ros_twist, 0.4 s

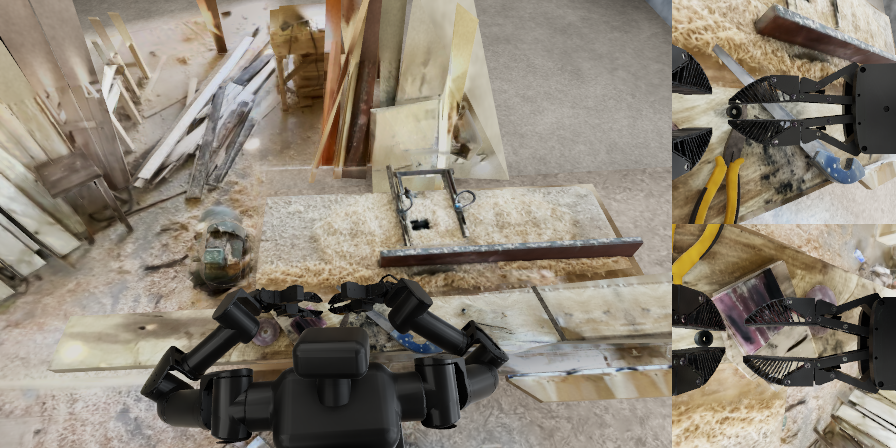R 345 -3 101, 13 71 -69, 98 -1 17, 14. L 346 48 104, 13 -71 -69, -98 0 -18, 29. Camera -144 -16 1317, 56 -1 -83, -6 -100 -3

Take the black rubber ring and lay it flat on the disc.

right_twist: {linear: {x: 0.000, y: 0.000, z: 0.000}, angular: {x: 0.00, y: 0.00, z: 0.00}}
right_gripper: {position: 0.000}
left_twist: {linear: {x: 0.003, y: -0.055, z: -0.035}, angular: {x: 0.00, y: 0.00, z: 0.00}}
left_gripper: {position: 0.029}
